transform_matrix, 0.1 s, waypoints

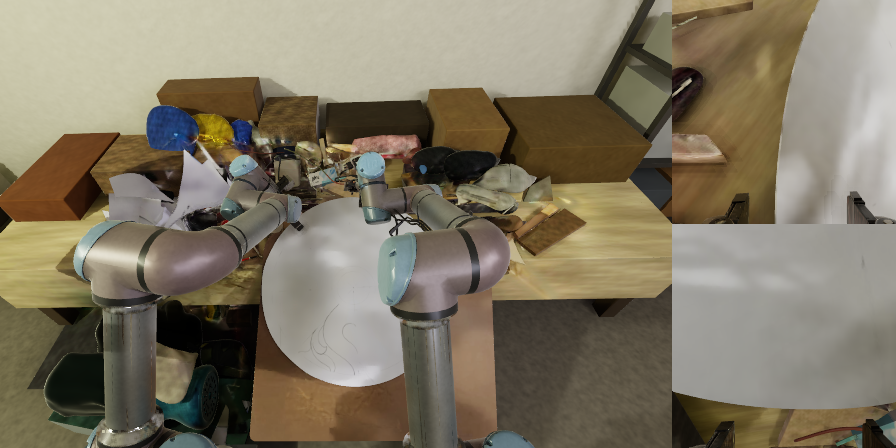R 826 -82 490, 58 -1 -82, 12 99 8, 88. L 734 168 436, 11 -39 -91, -84 -53 13, 69. Camera -117 -4 1304, 70 2 -72, 0 -100 -3
right matrix: -0.807 0.122 0.577 0.826 0.146 0.989 -0.005 -0.082 -0.572 0.080 -0.817 0.490; gripper: 0.088
left matrix: 0.537 -0.837 0.106 0.734 -0.750 -0.531 -0.395 0.168 0.387 0.132 -0.913 0.436; gripper: 0.069

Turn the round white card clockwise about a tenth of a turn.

right matrix: -0.807 0.125 0.577 0.826 0.149 0.989 -0.006 -0.083 -0.571 0.080 -0.817 0.491; gripper: 0.048
left matrix: 0.535 -0.838 0.110 0.734 -0.749 -0.531 -0.396 0.168 0.390 0.129 -0.912 0.436; gripper: 0.042
